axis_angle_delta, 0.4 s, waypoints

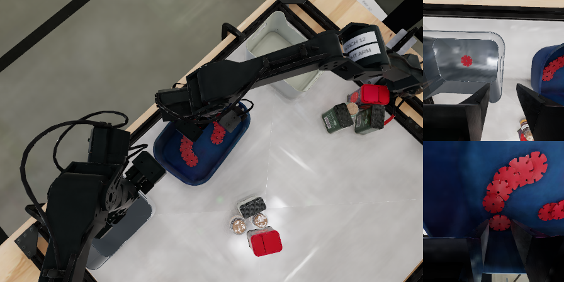R 293 -71 31, 17 -1 -99, -12 99 -3, 30. L 245 184 121, -2 1 -100, 3 -100 -1, 38. Camera 140 48 755, 11 -10 -99, -70 -72 -1

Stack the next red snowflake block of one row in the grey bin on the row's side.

right position: -0.4 -2.8 6.3; rotation: 0.15 0.09 -0.98 23.9; gripper: 2.0
left position: -0.7 -4.5 -0.1; rotation: 0.04 0.93 0.35 1.5; gripper: 3.6
